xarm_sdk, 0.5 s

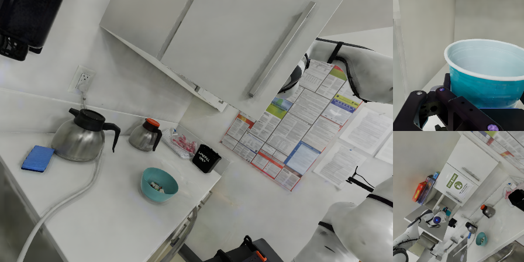R 603 300 620, 71 69 -10, 70 -71 4, 79. Camera 54 670 431, 71 -69 -15, -53 -66 53
arm.set_servo_cartesian([602.8, 300.4, 620.3, 159.0, -83.9, 65.2])
arm.set_gripper_position(757)

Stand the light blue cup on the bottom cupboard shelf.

arm.set_servo_cartesian([686.9, 335.7, 606.9, 176.1, -82.8, 46.8])
arm.set_gripper_position(755)
